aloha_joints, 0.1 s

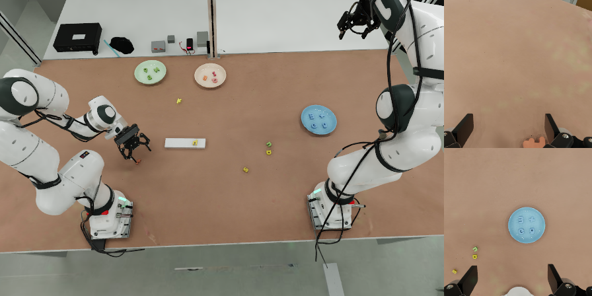R joints 0 -7 -3 -91 1 81 -2, 493 -544 523, -4 2 -100, 0 -100 -2, 89. L joints 57 20 -58 -156 -19 133 149, 234 386 45, -52 -48 -71, -69 73 2, 89. Camera -311 2 1197, 45 -2 -89, -4 -100 0
[0.987, 0.345, -1.012, -2.723, -0.327, 2.326, 2.595, 1.00, 0.000, -0.117, -0.052, -1.581, 0.016, 1.417, -0.040, 1.00]

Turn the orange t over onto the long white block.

[1.060, 0.350, -0.997, -2.758, -0.353, 2.371, 2.632, 1.00, 0.000, -0.117, -0.052, -1.581, 0.016, 1.417, -0.040, 1.00]
